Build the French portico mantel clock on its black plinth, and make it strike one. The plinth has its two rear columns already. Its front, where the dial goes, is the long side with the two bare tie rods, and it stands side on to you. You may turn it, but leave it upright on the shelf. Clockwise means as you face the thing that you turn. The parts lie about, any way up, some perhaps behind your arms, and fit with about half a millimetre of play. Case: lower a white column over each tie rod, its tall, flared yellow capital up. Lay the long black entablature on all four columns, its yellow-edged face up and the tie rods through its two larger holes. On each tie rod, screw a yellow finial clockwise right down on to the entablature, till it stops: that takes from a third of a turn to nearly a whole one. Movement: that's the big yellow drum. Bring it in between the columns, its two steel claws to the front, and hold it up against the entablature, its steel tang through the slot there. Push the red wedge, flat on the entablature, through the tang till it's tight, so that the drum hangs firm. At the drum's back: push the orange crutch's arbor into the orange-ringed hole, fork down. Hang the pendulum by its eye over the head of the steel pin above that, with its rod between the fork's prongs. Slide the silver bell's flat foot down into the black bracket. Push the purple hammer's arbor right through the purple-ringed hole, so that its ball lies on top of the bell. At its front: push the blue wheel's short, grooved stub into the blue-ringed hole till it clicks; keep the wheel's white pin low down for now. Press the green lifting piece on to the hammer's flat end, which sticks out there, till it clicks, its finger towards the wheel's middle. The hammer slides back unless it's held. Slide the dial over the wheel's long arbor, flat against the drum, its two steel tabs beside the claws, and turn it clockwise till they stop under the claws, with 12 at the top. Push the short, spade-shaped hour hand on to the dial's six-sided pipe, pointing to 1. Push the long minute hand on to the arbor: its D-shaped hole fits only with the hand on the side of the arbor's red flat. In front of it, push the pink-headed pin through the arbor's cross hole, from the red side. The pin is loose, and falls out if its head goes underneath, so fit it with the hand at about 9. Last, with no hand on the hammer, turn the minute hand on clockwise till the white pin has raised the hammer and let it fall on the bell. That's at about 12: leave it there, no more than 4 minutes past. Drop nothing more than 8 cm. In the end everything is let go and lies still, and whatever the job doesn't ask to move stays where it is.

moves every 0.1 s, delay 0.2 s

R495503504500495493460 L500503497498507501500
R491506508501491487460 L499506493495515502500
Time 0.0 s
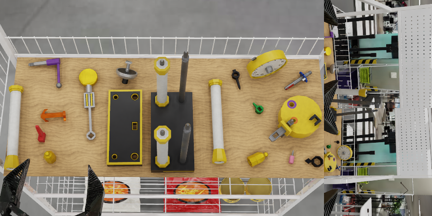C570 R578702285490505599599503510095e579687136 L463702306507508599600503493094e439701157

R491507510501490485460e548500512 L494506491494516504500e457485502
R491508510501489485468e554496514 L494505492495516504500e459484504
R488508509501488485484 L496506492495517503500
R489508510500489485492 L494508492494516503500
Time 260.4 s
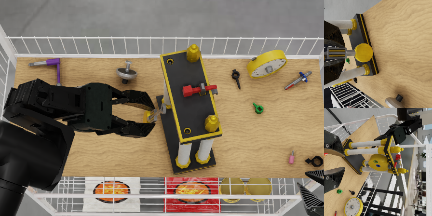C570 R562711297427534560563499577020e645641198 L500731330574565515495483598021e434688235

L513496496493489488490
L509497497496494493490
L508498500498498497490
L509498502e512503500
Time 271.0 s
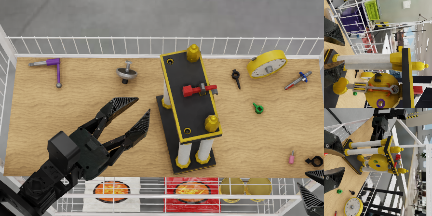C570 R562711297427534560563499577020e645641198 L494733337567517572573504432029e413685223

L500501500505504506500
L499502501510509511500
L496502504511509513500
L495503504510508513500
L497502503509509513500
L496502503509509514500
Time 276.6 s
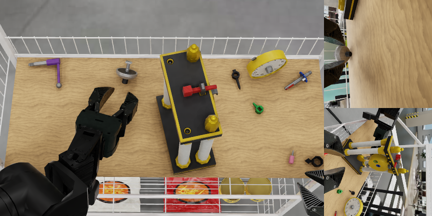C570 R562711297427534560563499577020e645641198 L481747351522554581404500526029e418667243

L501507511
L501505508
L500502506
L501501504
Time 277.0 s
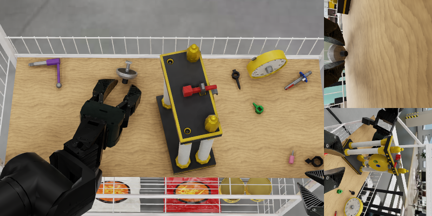C570 R562711297427534560563499577020e645641198 L482750356522554581404499527029e423669246

L500501502
L501501501
L501500501500500499478
L501499501500500499478
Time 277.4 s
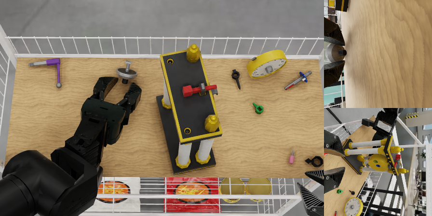C570 R562711297427534560563499577020e645641198 L482751357522554581404499527029e425669246

L500500500500500500484
hold
hold
hold
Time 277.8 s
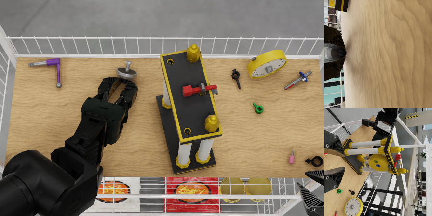C570 R562711297427534560563499577020e645641198 L482751357522554581404499527012e425669246

L500495499
L500491497
L498481496
L498474494
L500481497
L503492500
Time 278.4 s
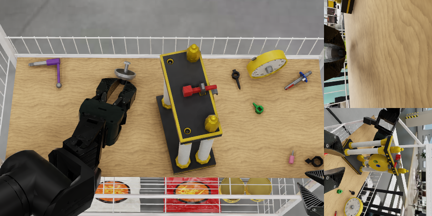C570 R562711297427534560563499577020e645641198 L482747355521554581404498527012e422667246

hold
hold
hold
L501488498501501502490
L502477497502501504490
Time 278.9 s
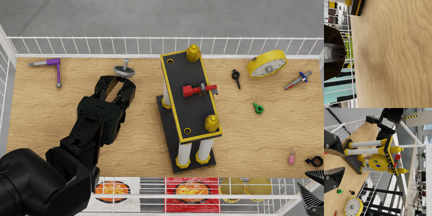C570 R562711297427534560563499577020e645641198 L482744355522554581404499527012e419665246

L504477496506502509490
L507484492508504514490
L507491488508504516490
L508489490508504515490
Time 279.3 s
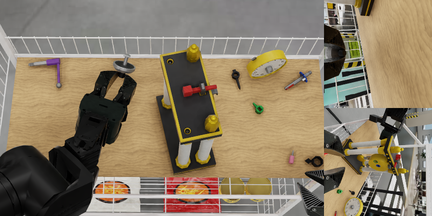C570 R562711297427534560563499577020e645641198 L482737354517552584405487528012e418662246

L510490489508504515490
L508489490508504516490
L509490489508504516490
L508488490509504515490
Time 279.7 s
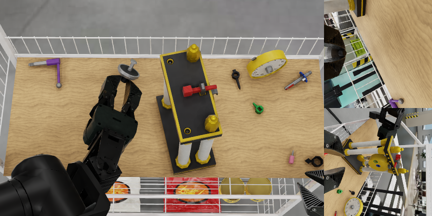C570 R562711297427534560563499577020e645641198 L484733350510545589413461529012e419659248

L509490489508504515490
L507490490508504516490
L509489490508504516490
L508490490508504516490
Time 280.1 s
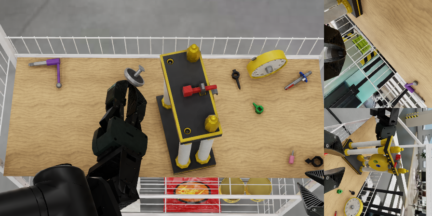C570 R562711297427534560563499577020e645641198 L487728346504536593427438527012e422657251

L509490490508504515490
L507490490508504515490
L507489489508504516490
L507489490508504516490
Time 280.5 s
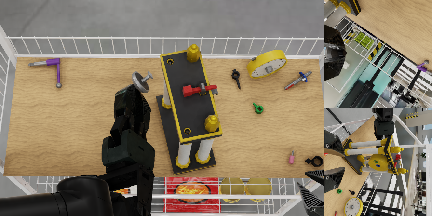C570 R562711297427534560563499577020e645641198 L490724342502526597445419522012e427656254

L508490490508504516490e512503503
L507490490509504516490e512504502
L508491489508504515490
L507491489508504516490
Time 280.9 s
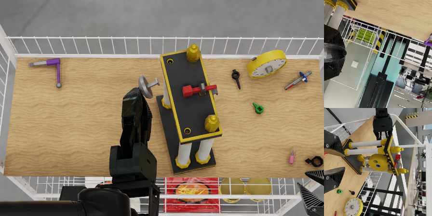C570 R562711297427534560563499577020e645641198 L492720338502514599468406514012e433655256

L507489491508503516490
L509491491508503516490
L513493496506502510490
L513498500503501505490e510510499
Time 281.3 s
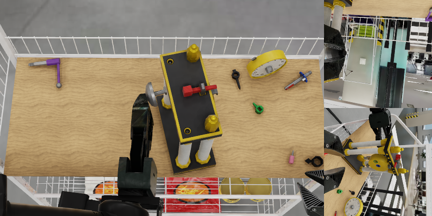C570 R562711297427534560563499577020e645641198 L495716334504504600492400504012e438656257

L512498501502501503490e507511498
L508500500
L507499501
L507500502
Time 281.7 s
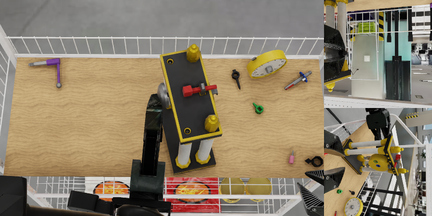C570 R562711297427534560563499577020e645641198 L500714333506500600500400500012e443658257

L507500502
L505500501e501509497
L504500501e500510496
L504502501
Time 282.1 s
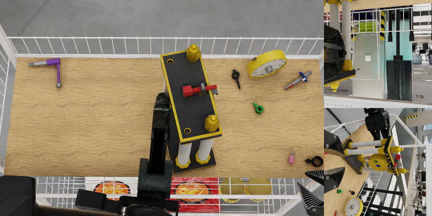C570 R562711297427534560563499577020e645641198 L503714334507499600500400499012e445659258

L503500502
hold
hold
hold
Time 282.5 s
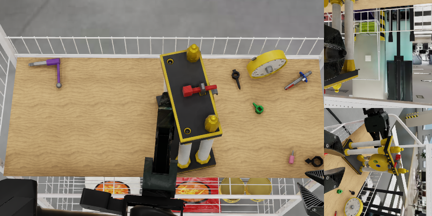C570 R562711297427534560563499577020e645641198 L505714334507500600500400500012e446661257

L501500500
L503500500501500501490
L504500500
L503499500
L502499501
L503500501e499507497
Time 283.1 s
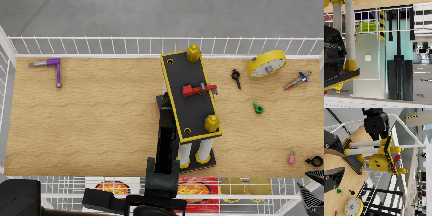C570 R562711297427534560563499577020e645641198 L506714334506499600501400499012e447662257

L502500501e498508497
L500500500
hold
hold
